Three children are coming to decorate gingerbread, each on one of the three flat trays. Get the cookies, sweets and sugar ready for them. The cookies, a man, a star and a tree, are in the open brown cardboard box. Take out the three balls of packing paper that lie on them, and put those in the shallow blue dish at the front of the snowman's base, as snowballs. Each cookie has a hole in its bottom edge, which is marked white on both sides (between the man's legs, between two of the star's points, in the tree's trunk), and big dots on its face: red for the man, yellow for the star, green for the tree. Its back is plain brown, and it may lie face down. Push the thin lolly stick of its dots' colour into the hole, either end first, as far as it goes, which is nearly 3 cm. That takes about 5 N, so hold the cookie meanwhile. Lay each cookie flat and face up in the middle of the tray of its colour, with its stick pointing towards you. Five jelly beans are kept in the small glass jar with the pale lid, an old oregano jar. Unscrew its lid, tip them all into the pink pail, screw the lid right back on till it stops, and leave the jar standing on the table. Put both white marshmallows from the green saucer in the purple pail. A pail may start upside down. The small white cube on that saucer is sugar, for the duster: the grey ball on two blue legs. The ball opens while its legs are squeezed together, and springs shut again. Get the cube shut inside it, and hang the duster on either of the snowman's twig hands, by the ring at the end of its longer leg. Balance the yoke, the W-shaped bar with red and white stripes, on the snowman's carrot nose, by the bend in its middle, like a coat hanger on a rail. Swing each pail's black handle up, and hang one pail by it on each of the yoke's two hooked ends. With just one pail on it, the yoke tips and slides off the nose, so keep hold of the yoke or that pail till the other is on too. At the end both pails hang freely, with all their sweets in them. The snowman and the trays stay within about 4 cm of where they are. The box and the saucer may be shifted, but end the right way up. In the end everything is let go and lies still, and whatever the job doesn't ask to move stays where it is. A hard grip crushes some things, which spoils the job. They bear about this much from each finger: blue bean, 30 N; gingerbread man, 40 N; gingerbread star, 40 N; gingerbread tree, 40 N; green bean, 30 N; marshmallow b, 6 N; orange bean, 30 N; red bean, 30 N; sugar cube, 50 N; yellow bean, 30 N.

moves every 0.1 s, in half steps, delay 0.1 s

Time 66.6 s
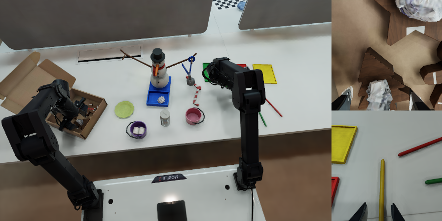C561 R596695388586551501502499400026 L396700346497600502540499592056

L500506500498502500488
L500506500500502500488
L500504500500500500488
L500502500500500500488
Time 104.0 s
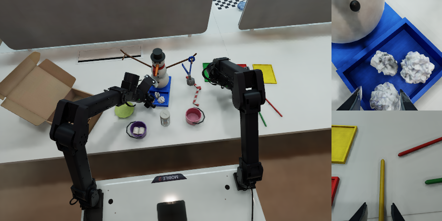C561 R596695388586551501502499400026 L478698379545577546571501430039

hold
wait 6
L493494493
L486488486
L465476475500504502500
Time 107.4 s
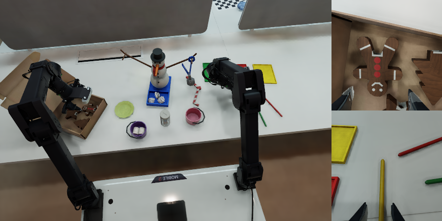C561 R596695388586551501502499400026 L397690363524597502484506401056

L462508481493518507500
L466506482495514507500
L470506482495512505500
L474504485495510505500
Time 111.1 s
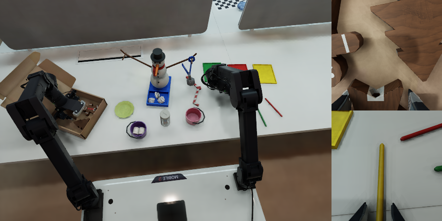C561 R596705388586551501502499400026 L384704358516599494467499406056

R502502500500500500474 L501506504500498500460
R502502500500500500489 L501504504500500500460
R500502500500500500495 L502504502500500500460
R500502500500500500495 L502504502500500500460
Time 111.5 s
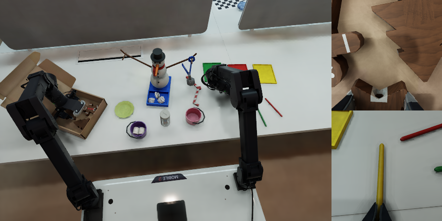C561 R596705388586550501502499400006 L384704358516599494467499406048

R500500500500500500495 L502504502
L502504502
L502504502
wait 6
R498486498 L502482502
R496468498500498502495 L502464502
R479458491502490512495 L506438497
R461454487505484521495 L509420489
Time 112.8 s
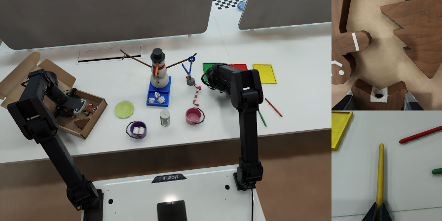C561 R596702387586551502503499400006 L385702360515599494467500406048

R443462487508480529495 L522418489504498497490
R437470486510476533495 L531424492508498497490
R435474484510476535495 L546444500517494492490
R433474486512474536495 L560460501523492491490
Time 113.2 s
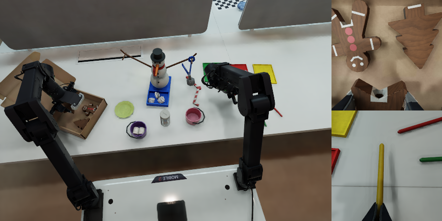C561 R585695382572568516517506402006 L390689359517599499468505405048

R433474486512474536495 L569470511530490490490
R433472486510474535495 L570474521536490488490
R433472486510476535495 L572476523538490487490
R432474483510474535495 L572474523538488489490
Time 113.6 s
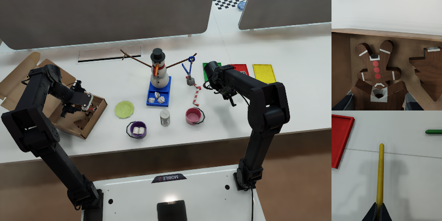C561 R573690378551580530529517406006 L404687361523596518474524407048

R432472483510474535495 L572472523538490487490
R432470483512474536495 L572472523538492485490
R432470483511474538495 L572474523533496480490
R429470485511474538495 L573472525529500477490
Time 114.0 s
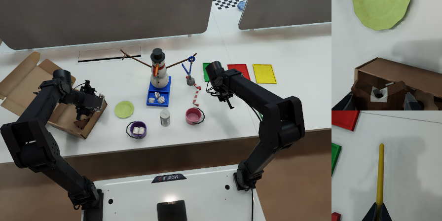C561 R563685374530587540537528411006 L417686363528589536480542412048

R429470485512474536495 L574472521526506473490
R428470483512474536495 L574472519524510471490
R428466483511474538495 L578472518522514468490
R428466483511474538495 L578472518520514468490
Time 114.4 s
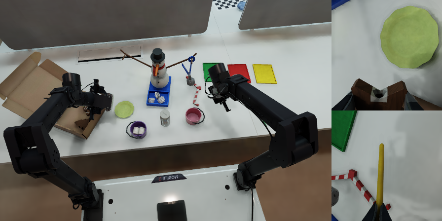C561 R551681370503588548541542419006 L431684367543578545484556419048

R428464483511474538495 L576468518522514470490
R428464483511472538495 L576468518522514470490
R428462483513472538495 L574470517522514468490
R426462481513472538495 L574470517522514468490
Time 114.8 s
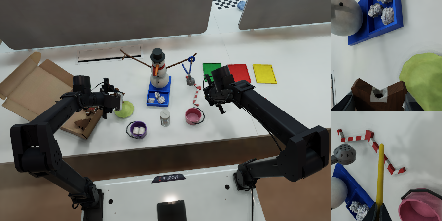C561 R537675365473582551541557429006 L448682369563561549489569428048

R426460481513474538495 L574472517520514468490
R426458481513474538495 L576468518522516468490
R426456481513474540495 L574468517522516468490
R428454481513474540495 L575468515522516468490
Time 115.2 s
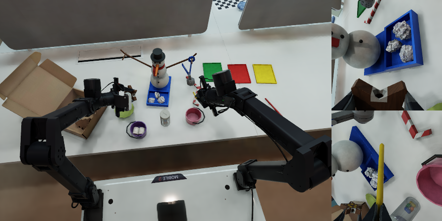C561 R527671361452572550538568438006 L461681372575545548495576435048

R428452481513474540495 L573468515522514468490
R428452479513474540495 L573466515522514468490
R432454479513474538495 L569464515522514470490
R440456480512478534495 L561466514520512472490
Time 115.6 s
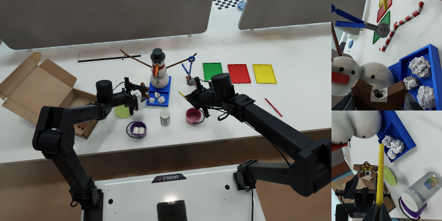C561 R515665357430556544530579446006 L476679374586525544505582443048

R455462486511482528495 L543468511517508480490
R469470492508488519495 L533468512516506482490
R478476495506492513495 L527470511514506484490
R482480496505492511495 L525474507512506487490
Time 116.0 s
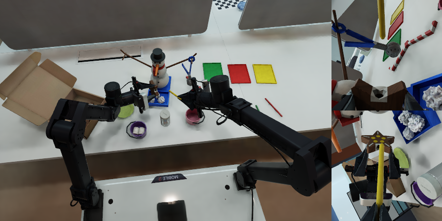C561 R508662355420545540523584452006 L485678375591511540512585449048

R484482496505492509495 L519472506511504489490
R486484496505494509495 L515474508511502491490
R486484496505494507495 L511478507509502493490
R488486497503496506495 L509478507509502493490
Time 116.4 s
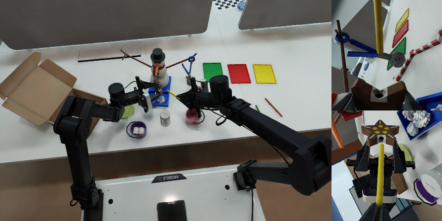C561 R507661355419543539522585453006 L490676376592505538516586451048

R490486497503496506495 L511480507509502493490
R492486499505496505495 L511480505509502491490
R492486499505496505495 L507480505507502493490
R492486499505496505495 L501478506506500497490
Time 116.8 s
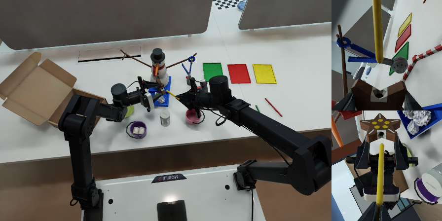C561 R507660354418542539521586453006 L493676376593500536518586452048

R494490497 L497480506506498499490
R498494498 L496482503506498499490
R498496500 L495482505506498499490
L495482505506498499490
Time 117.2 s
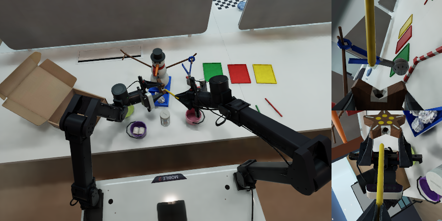C561 R506659354417540539521587454006 L493676377593500536518586453048

L495484505
L496486503
L498490504
L498496502
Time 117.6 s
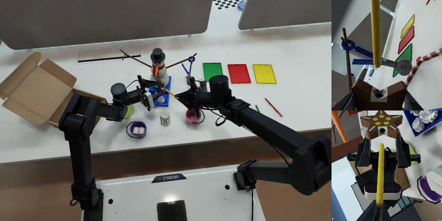C561 R506659354417540539520587455006 L493674377593499536519587455048

hold
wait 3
R500506504504500502495
R497512508507500505495
R497516510507500505495
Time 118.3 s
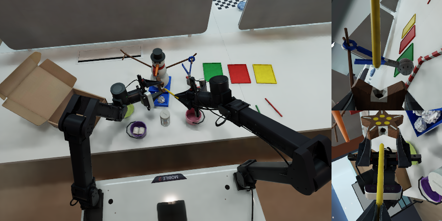C561 R505659355416538539520588456006 L492674377593498536519587455048

R497514512506500503495
R497512512506500503495
R497514512504502502495
R497512512
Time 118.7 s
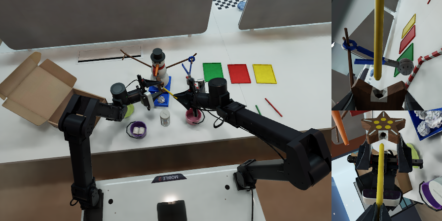C561 R504662356415534540518590460006 L492674377593498536519587455048

R497508512
R499506508
R501504506
R501500504
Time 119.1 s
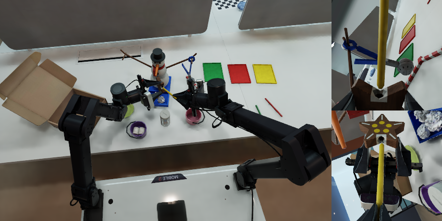C561 R504663358415534540517590461006 L492674377593498536519587455048

hold
R501500504
hold
hold
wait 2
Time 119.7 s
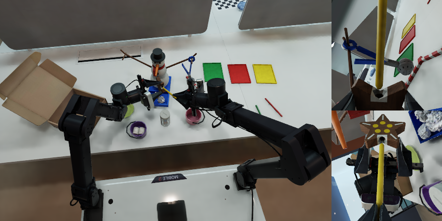C561 R504663358415534541517590460006 L492674377593498536519587455048

R500502502
R500502502
R500504504
R497504506
R495504507
R495502509
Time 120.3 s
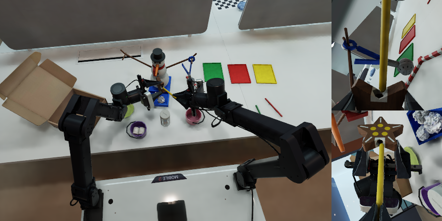C561 R503664359415534541517590460006 L492674377593498536519587455048

R495502511
R492504513
R490506515
R490508517
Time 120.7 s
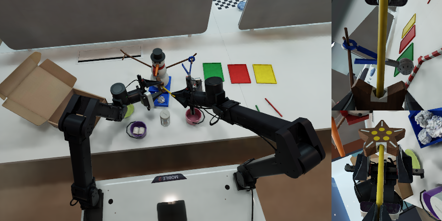C561 R502665361415534541517590460006 L492674377593498537519587455048

R493508511
R493506509
R493508511 L504500497
R492508513 L505500495
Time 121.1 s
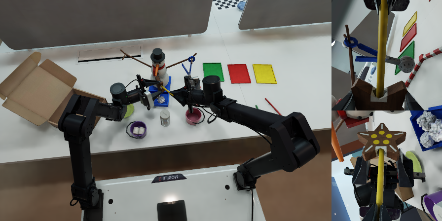C561 R500666363415534540517590460006 L491674378592499539520587455048

R495508509 L507500491
R497508510 L509498489500508500490
R497508510 L509498489500508500490
R499506508 L507500493
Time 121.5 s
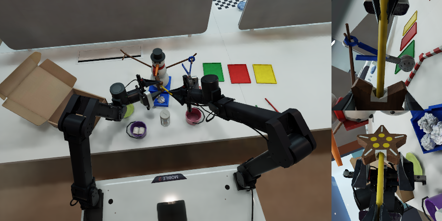C561 R499667365415534540517590460006 L492674377593499537519587455048

R500502504
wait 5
R502498498
R505498495
R505498495 L502498498500500500514
R504500497 L500500498500500500509
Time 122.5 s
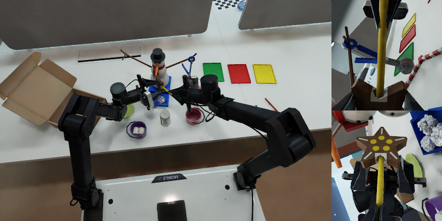C561 R499667365415534541517590460006 L492674377593499537519587455049

R502500496 L500500500500500500507
R501498494 L486504516498490500500
R499498492 L486506516498490500500
R499498492 L488504515498490500500
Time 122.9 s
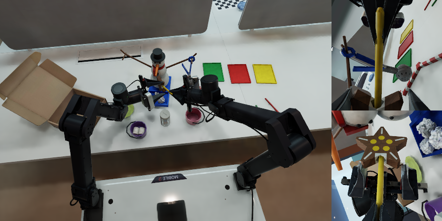C561 R500667366416535542517590460006 L493673376594498534518588455057

R501498492 L481504504498494500500
R499498494 L474504497
L455500488498498504500
L438500482495498509500
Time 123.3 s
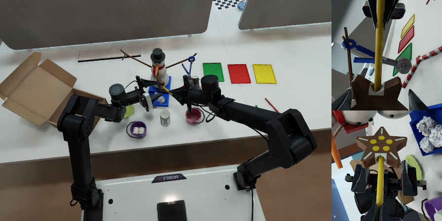C561 R500667365416534541517590460006 L490674376593499537519587454057

R512500499502498498495 L429502485488496519500
R522502499505498495495 L429508489483494524500
R544504499510500485495 L431514489478494530500
R564508500511502479495 L429518487474494533500
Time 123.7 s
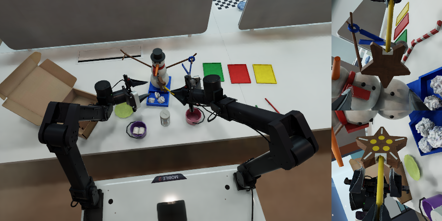C561 R504667365417536542520591463006 L474673374590515541510585448057

R573508499513500475495 L429518487472492533500
R573512497511500473495 L427518487472490533500
R571512497511500473495 L425518487472490535495
R571512497511498475495 L425516487472492535495
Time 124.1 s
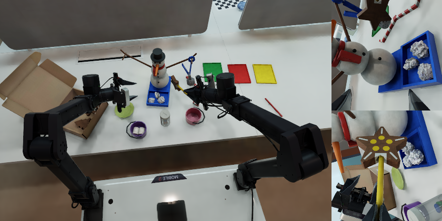C561 R519667365424545547534589470006 L459674373581540543497576435055

R573510497513498475495 L425514485474492533500
R571508497513498475495 L426516483472492533500
R571506499513498475495 L426516483472492533500
R570508501511498475495 L428520481472492533500
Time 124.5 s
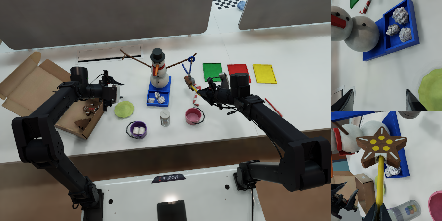C561 R534669365431552551547585477006 L444674373567562540487564424053

R567510508513498475495 L428530481470492531500
R567514512513498475495 L428532483472492531500
R564518518513498477495 L428534483472492531491
R564522522511498477495 L430534483472492529491
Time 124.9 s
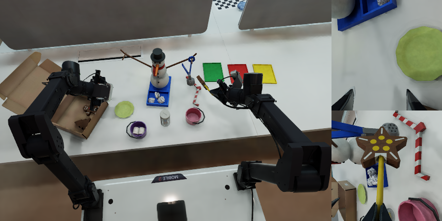C561 R547671368440557556559579483006 L430679371550580533480547414049

R564522524511498477495 L430534483472490529495
R564522524511498477495 L428534481472490529500
R564522524513498477495 L428532483472492529500
R565522526513498475495 L428532483472492531500
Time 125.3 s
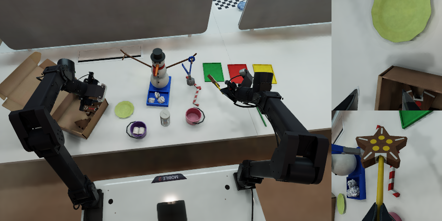C561 R560675372448561560570571488006 L416684370531592523479530407044

R567520528513498475495 L430532481472492531500
R569518531513500475495 L428530479472490529500
R569520531513500475495 L430528479472490529500
R567520528515500476495 L432528479474490527500
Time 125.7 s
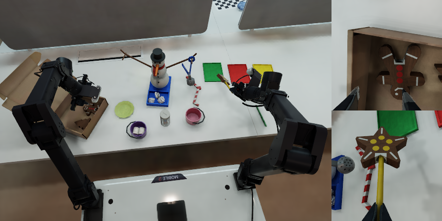C561 R572680377457563565579561493006 L402689369510599510481512403044

R567518528515500476495 L452522482479492520500
R569518531513500475495 L468516484484496514500
R569518531513500475495 L485508488489498507500
R569518531513500475495 L495504489492500501500
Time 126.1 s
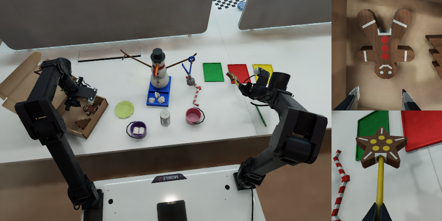C561 R585684382467563570587549498006 L395692368499600503483502401044

R569518531513500475495 L499502490494500499500
R571518529513500475495 L501504490
R571518529515500476495 L501504490
R571518531515500476495 L501504490
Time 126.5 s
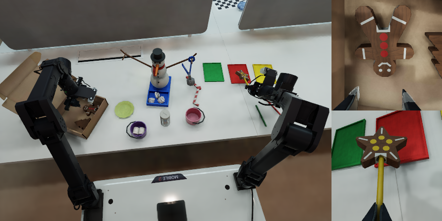C561 R597688386474562574593538500006 L395692368499600502483502401044

R569516531513500475495 L501504492
R571516531513502475495 L501504494
R571516529513502475495
R569516529513502475495
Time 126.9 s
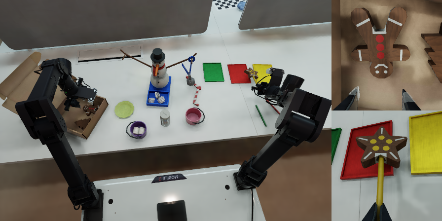C561 R610692392483559579597524502006 L395692367499600500483500401044

R544508520510500483495
R538506517510500485495
R540508519508500487495
R540510517508500487495
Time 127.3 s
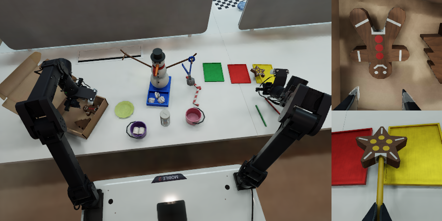C561 R619694395490555583599513503006 L395692366499600500483500401044

R529504512507500491495
R523504511505500493495
R521506513505500493495
R519508510505500495495
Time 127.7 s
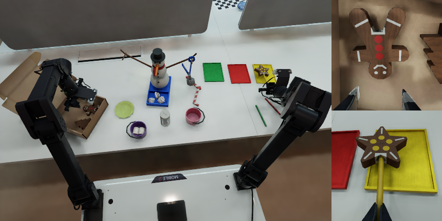C561 R624696397493553584600507504006 L395692366499600500483500401044

R517506508505500495495
R515504508505500495495
R515504508
R515506506502502496495
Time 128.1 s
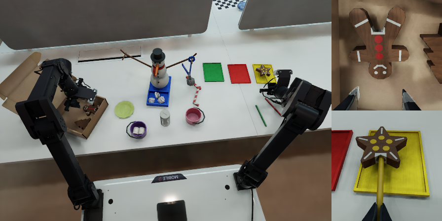C561 R627698399495552586600503504006 L395692366499600500483500401044

R511504505
R507502505
R506500503
R504500502
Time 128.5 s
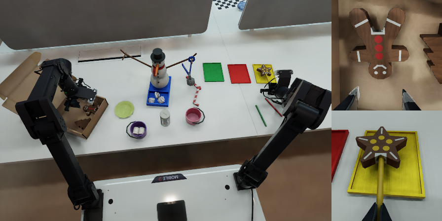C561 R628698399496551586600502504006 L395692366499600500483500401044

R504500500
R504500500
hold
hold
R504510502500500498495
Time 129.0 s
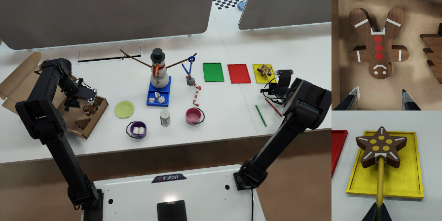C561 R628698399496551586600502503006 L395692366499600500483500401044

R504516502
R504518500
R504514500
R504514500
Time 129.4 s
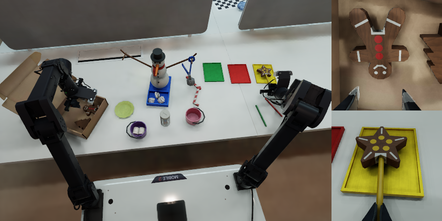C561 R629701400497551586600501503006 L395692366499600500483500401044

R502510500
R500508500
R498508500
R498506500
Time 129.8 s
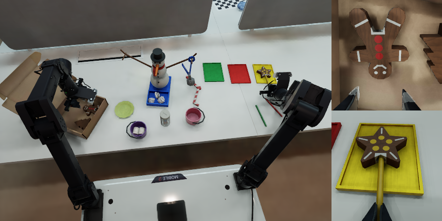C561 R630703400497551586600501503006 L395692366499600500483500401044

R498504500
R496504498500500500517
R496504498500498500517
R496504498500500500512
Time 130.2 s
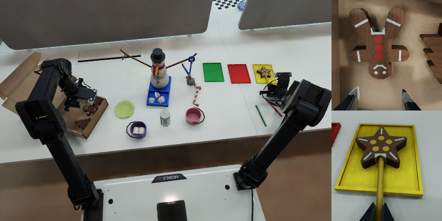C561 R630703400497550586600500503015 L395692366499600500483500401044

R496506498
R496504498
hold
hold
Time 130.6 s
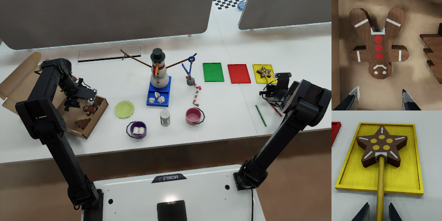C561 R630703400497550586600500503022 L395692366499600500483500401044

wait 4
R502488500
R500478500
R499462490500496500500
R500452482498492500500
R500462464498486500500
R498480447496480500500
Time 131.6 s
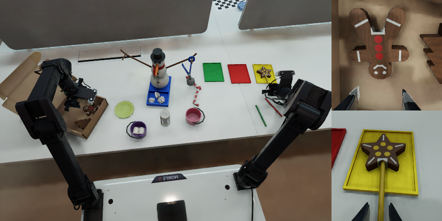C561 R630696396495550586600500506022 L395692366499600500483500401044

R496496433494476499500
R493502427494472499500
R491504424496470500500
R491504424496470501500
